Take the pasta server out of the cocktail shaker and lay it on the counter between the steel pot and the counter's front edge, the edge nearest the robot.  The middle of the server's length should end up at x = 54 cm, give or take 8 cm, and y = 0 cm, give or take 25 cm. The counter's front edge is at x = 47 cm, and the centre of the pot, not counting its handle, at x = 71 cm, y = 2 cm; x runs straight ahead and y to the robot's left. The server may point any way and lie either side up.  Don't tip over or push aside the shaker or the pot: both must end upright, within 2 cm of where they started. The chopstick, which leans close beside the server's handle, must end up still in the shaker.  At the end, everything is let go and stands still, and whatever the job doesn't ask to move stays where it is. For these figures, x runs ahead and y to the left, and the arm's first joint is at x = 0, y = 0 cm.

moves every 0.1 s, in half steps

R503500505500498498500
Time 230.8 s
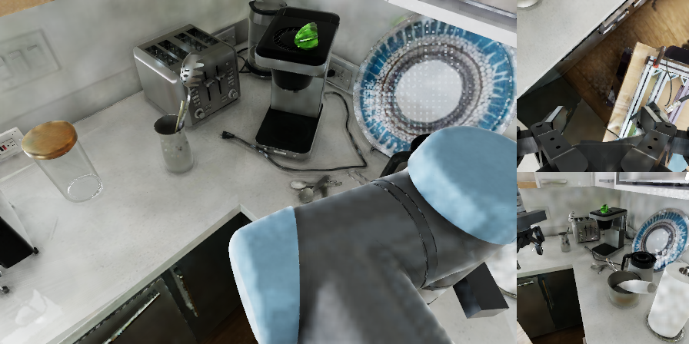C550 R533614282499600502506502400085

R514502523499492494500
R527502550497484487500
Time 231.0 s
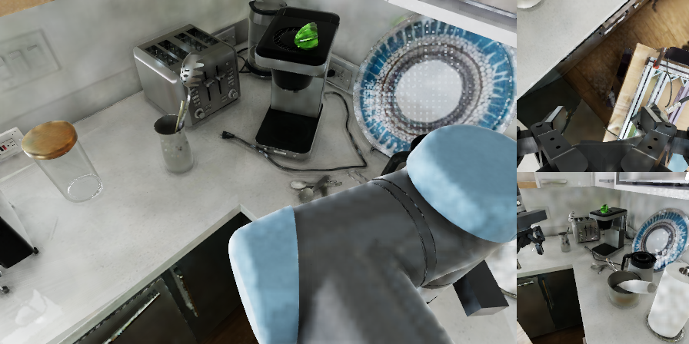C550 R534614283500600502507502400085

R539504590496472479500
R546506634496462469500
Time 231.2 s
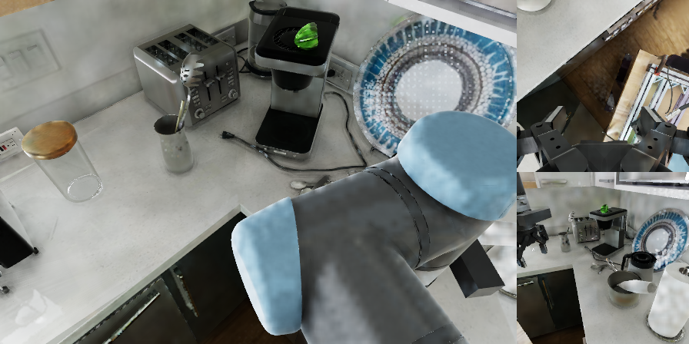C550 R536614288504600501512501401085

R544506684498452459500
R530508735500444451500
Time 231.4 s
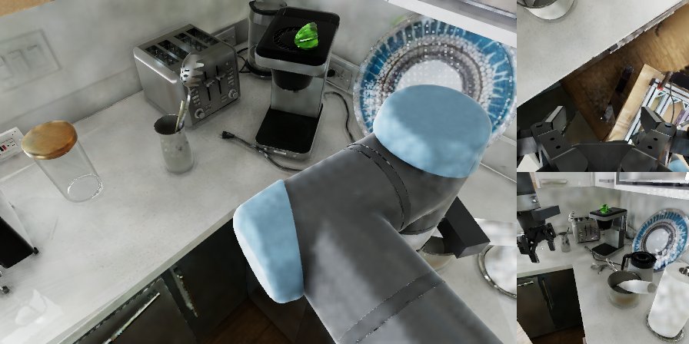C550 R539615297512599501522499402085

R500508782505438446500
R488508730507452456500
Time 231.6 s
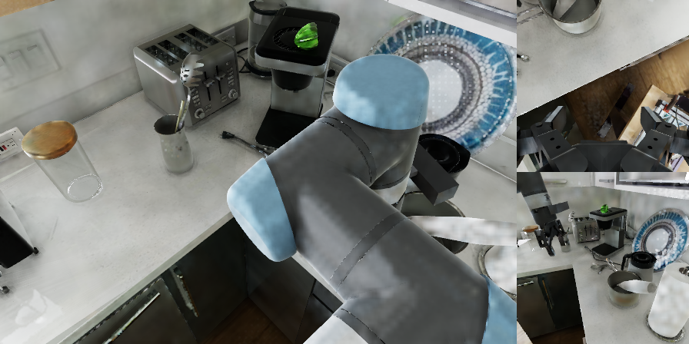C550 R541615313523597504533496406085

R450508757511450455500
R404510781517448455500
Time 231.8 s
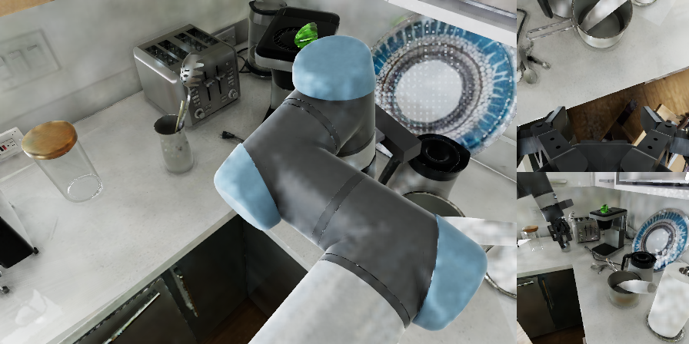C550 R540615324529595507540495409085

R411508727515458464500
R363510752522454462500
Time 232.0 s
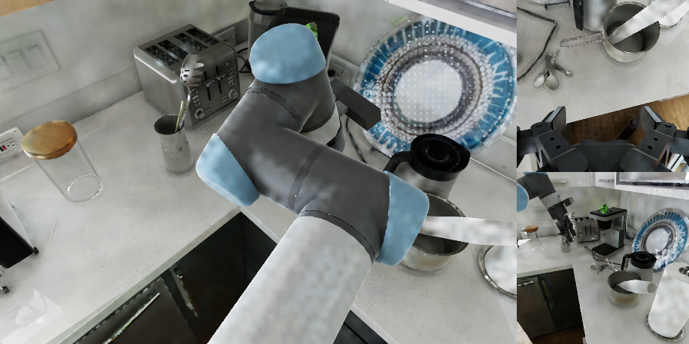C550 R533616344538591515551493414085

R387508683518466473500
R340512706524460470500
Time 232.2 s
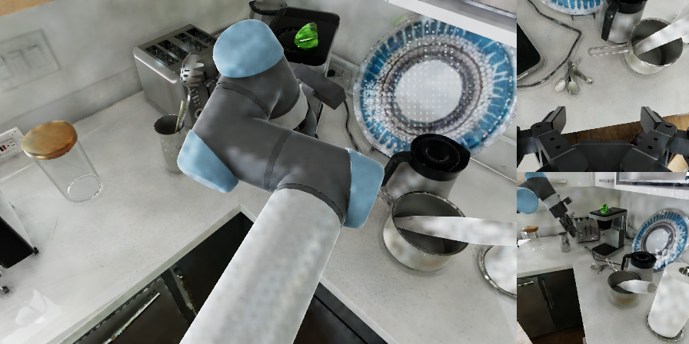C550 R526616357542588523558493418085

R288514720531456469500
R317512677526464475500
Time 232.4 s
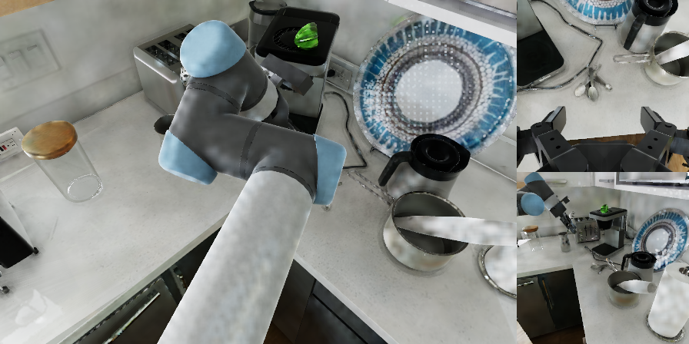C550 R516617369545583531564494423085

R274514679529462475500
R328512624522472482500
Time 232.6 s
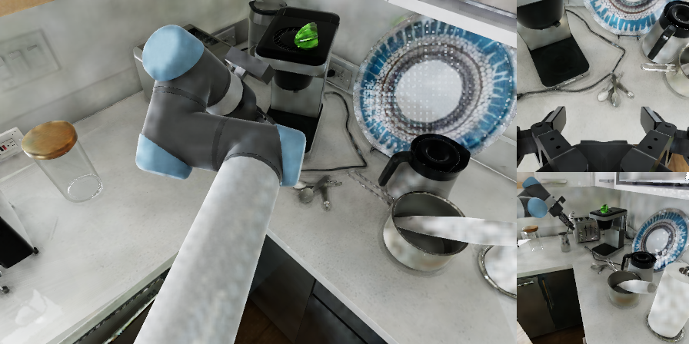C550 R503618380547579540569495428085

R293514623526470483500
R271516613527470485500
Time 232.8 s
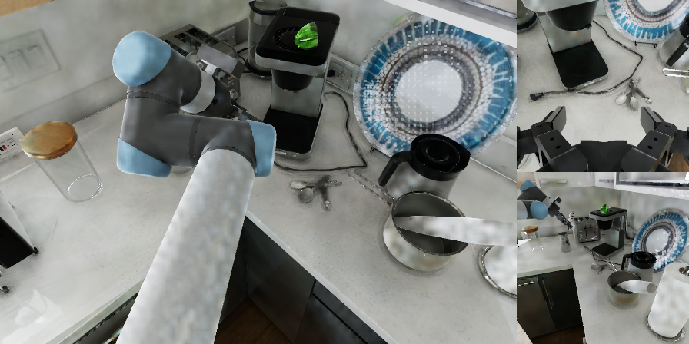C550 R492618387547575546573496432085

R313514587523476488500
R307514575522476490500
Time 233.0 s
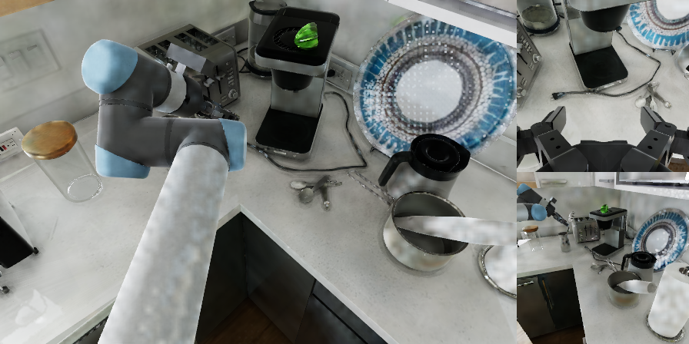C550 R479619394546571553577497437085

R325514558522478492500
R356512544518482493500
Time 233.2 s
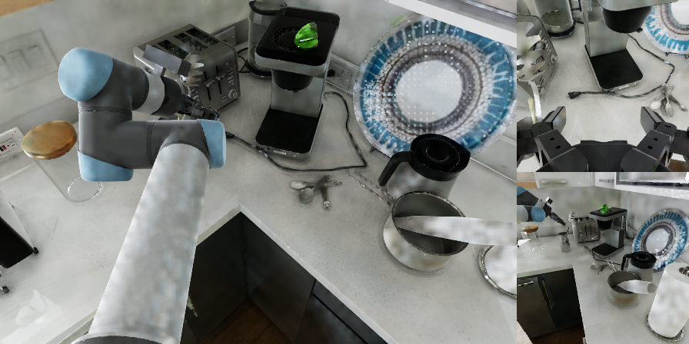C550 R469619397545568558580499440085

R396510528513488497500
R438508516507492497500
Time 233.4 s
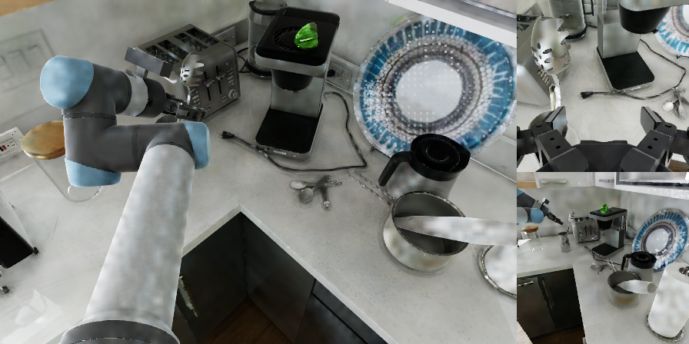C550 R463620399544565562582499442085

R466506507
R483504505
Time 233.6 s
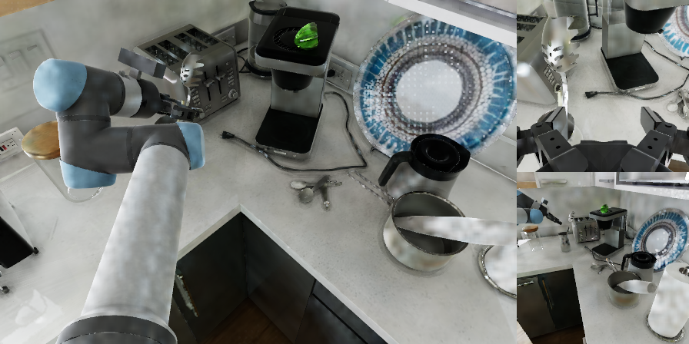C550 R459620400543564563582500443085

R491504502
R496504501
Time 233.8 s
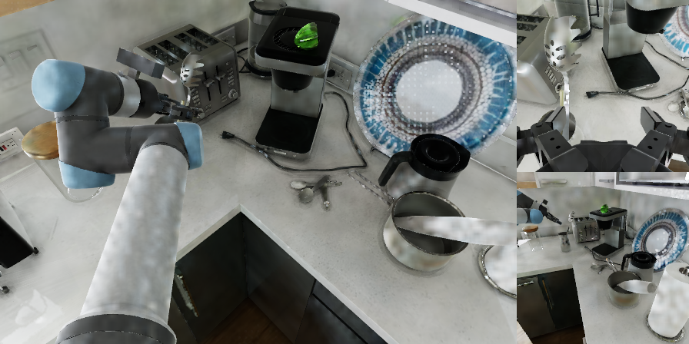C550 R459620400543564563583500444085

R498504502
hold
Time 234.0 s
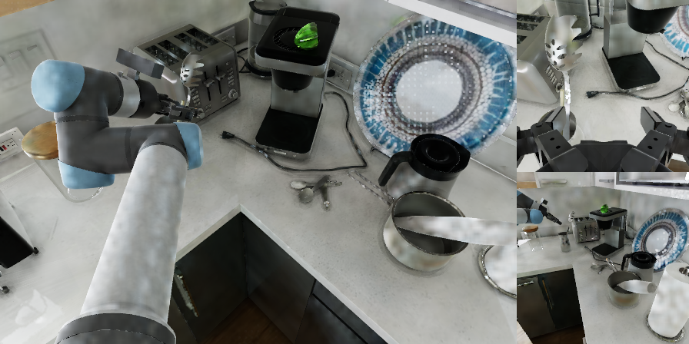C550 R458620400543564563583500444085

hold
hold
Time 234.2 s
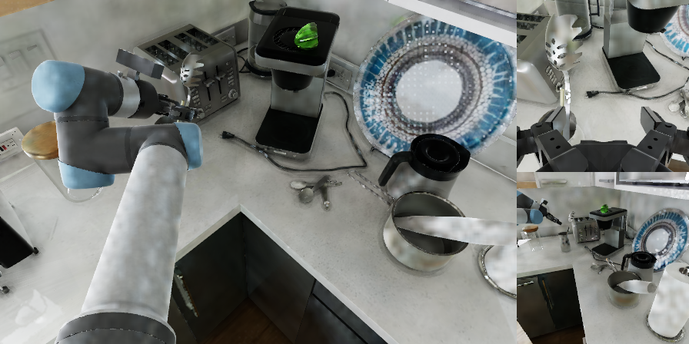C550 R458621400543564563583500444085

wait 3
R502502513502504498500
R499510547508512491500
R492524590516524483500
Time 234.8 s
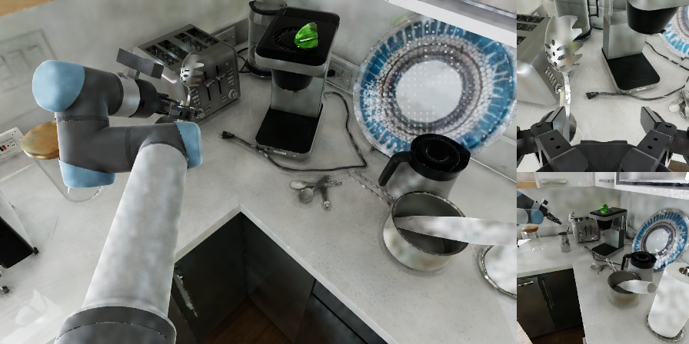C550 R458621402545563563582499442085

R482540627523534476500
R469558645530540471500
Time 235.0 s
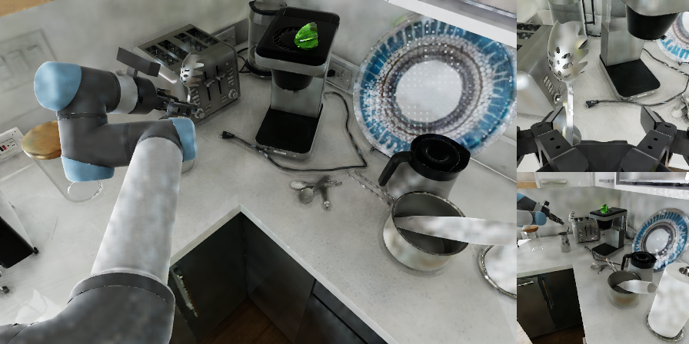C550 R458623409552558562578498437085

R460566635532540472500
R460562606529534475500
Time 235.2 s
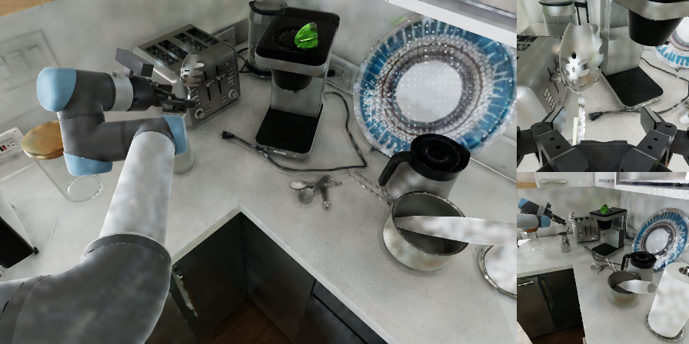C550 R456627418561551561572497431085

R470548569520524484500
R480532539512514490500
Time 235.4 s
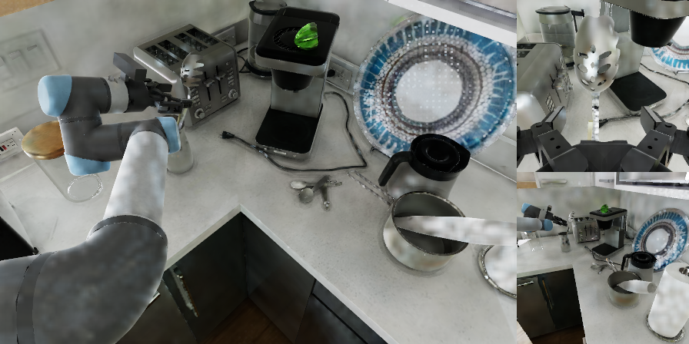C550 R454630423566545560568498426085

R488518520507508495500
R494508509
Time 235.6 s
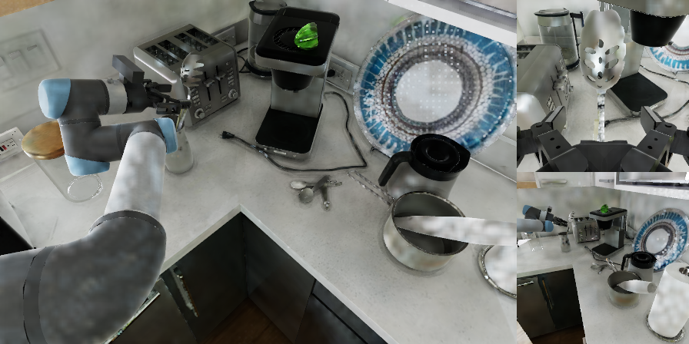C550 R453631425568543559566498425085

R497504504
hold
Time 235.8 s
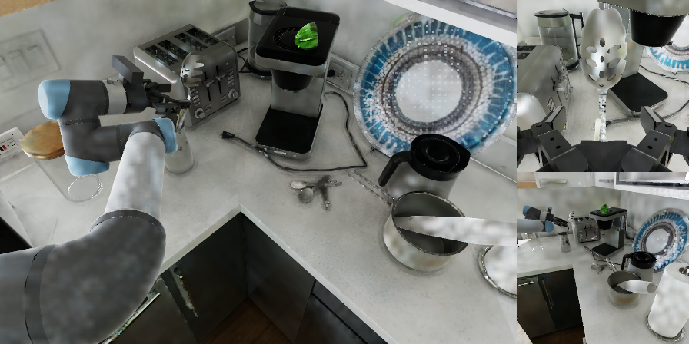C550 R453631425569542559566499425085

hold
hold
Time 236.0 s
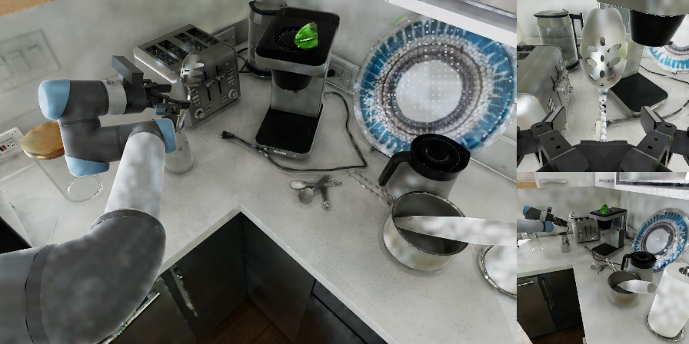C550 R453631425569542559566499424085

hold
hold
R505504505500500500481
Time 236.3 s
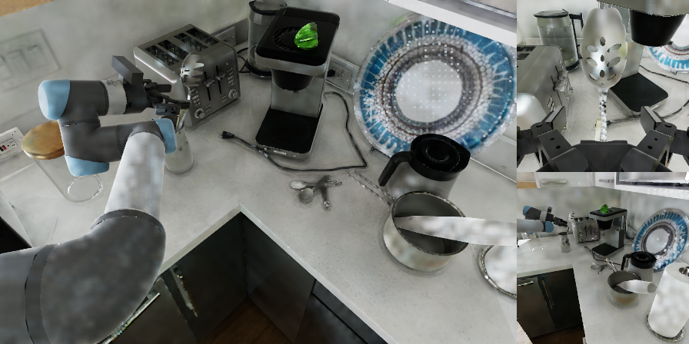C550 R453631425569542559566499424085

R512508513502500498481
R517512518502500498465
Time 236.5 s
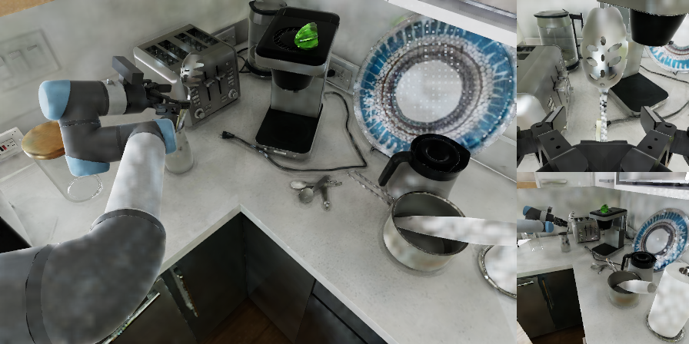C550 R453632426569542559566499424081

R522514523502500498465
R524514521502500498460
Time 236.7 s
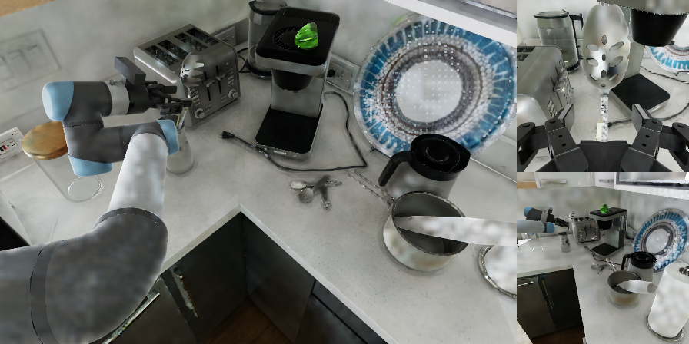C550 R454633427569541560566499424062

R525512519502500498468
R520510514502500498460
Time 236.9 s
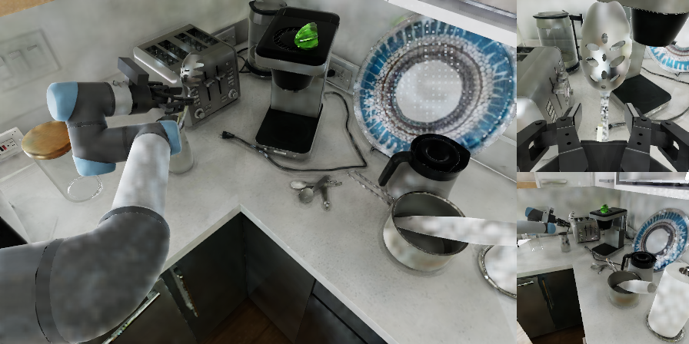C550 R455633428569541560566500424047

R514506511502500498460
R509504506500500498460
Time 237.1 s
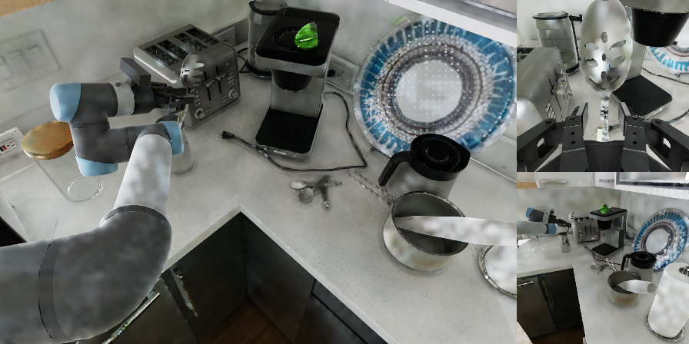C550 R456634429569540560566500424032

R505502503500500500464
R505500503500500500472
